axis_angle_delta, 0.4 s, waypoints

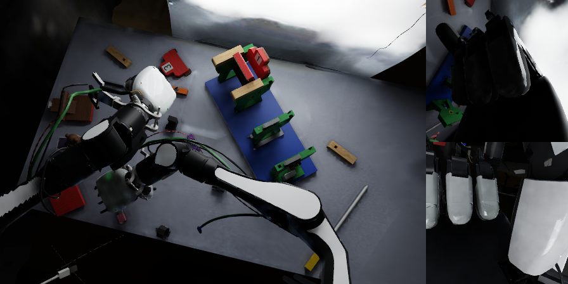R 206 270 52, -42 -28 -86, 54 -84 1, 28, tips 44 101 71, 47 46 76, 26 78 11, 41 75 -2, 54 74 -18. L 403 282 202, -15 1 -99, 93 -35 -14, 36, tips 39 -102 76, 40 -39 79, 23 -72 15, 36 -75 1, 52 -72 -12. Camera 174 47 985, 24 6 -97, 25 -97 0

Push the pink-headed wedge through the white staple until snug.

right position: -6.0 2.7 -2.3; rotation: -0.28 -0.01 0.96 0.9; gripper: 3.4; index: 0.0 0.0 0.0
left position: 0.0 0.0 0.0; rotation: 0.39 -0.34 -0.85 0.1; gripper: 3.4; thumb: 0.0 0.0 0.0; index: 0.0 0.1 0.0
